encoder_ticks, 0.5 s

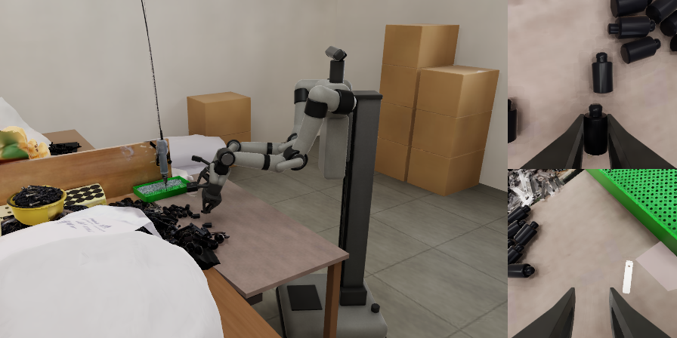R joints 7 -26 -5 -92 -6 52 6, 629 -5 59, 68 19 -71, -2 -96 -28, 28. L joints -9 -7 12 -93 -7 82 -12, 584 209 42, 37 -12 -92, 13 -98 17, 19. Torso joints 645. Base. Camera 470 1869 822, -5 -94 -34, -100 5 0
2124,1749,1987,998,1978,2638,2117,28,1944,1971,2187,994,1969,2983,1915,19,645,0,0,2048

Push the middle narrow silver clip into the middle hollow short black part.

2056,1697,2041,1215,1843,2476,2244,29,1966,2058,2117,1004,1993,2917,1952,36,645,0,0,2048
